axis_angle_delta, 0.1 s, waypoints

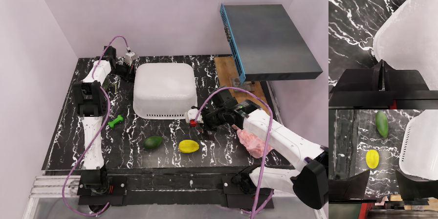R 202 -99 135, 1 68 -73, 98 14 15, 82. L 551 198 41, 29 -71 -64, -73 -60 33, 0. Camera -116 24 852, 50 2 -86, 0 -100 -2

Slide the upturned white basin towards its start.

right position: -3.0 0.8 -2.7; rotation: -0.05 0.98 0.21 10.0; gripper: 8.3
left position: 0.1 -2.0 1.9; rotation: 0.17 -0.98 0.02 3.7; gripper: 0.1
